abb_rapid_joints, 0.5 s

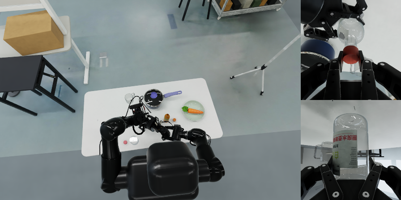R joints 46 2 3 68 -118 1 -20, 397 106 82, 57 68 -46, -76 65 1, 68. L joints -123 1 48 -91 -22 0 35, 394 103 190, 34 6 -94, -17 99 0, 31. Camera 46 40 1272, 40 -3 -92, -9 -100 -1
T_ROB_R: MoveAbsJ [46.0,1.8,2.8,68.1,-117.6,1.2,-19.9], vmax, fine, tool0;
T_ROB_R: g_MoveTo 68.2;
T_ROB_L: MoveAbsJ [-122.7,1.1,47.8,-90.7,-21.6,-0.4,34.7], vmax, fine, tool0;
T_ROB_L: g_MoveTo 31.2;

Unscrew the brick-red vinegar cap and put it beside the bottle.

T_ROB_R: g_MoveTo 28.0;
T_ROB_L: MoveAbsJ [-124.7,6.5,51.4,-95.8,-10.5,-5.9,27.4], vmax, fine, tool0;
T_ROB_L: g_MoveTo 0.0;
